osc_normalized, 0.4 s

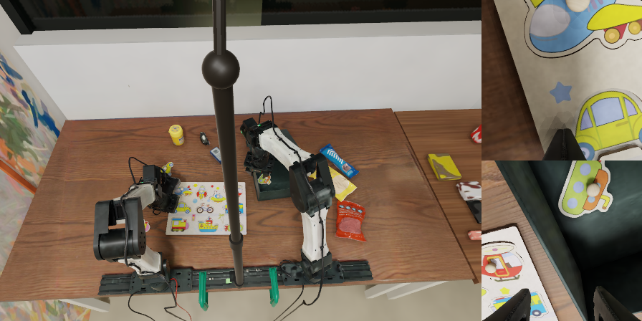R 344 -94 109, 0 0 -100, -31 -95 0, 39. L 273 241 20, 26 -17 -95, -32 -95 8, 0. Camera -199 1 997, 56 -3 -82, -5 -100 0

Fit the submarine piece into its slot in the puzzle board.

[0.135, -0.141, -0.024, 0.011, -0.012, -0.451, 0.11, 0.000, 0.000, 0.000, 0.000, 0.000, 0.000, 1.00]
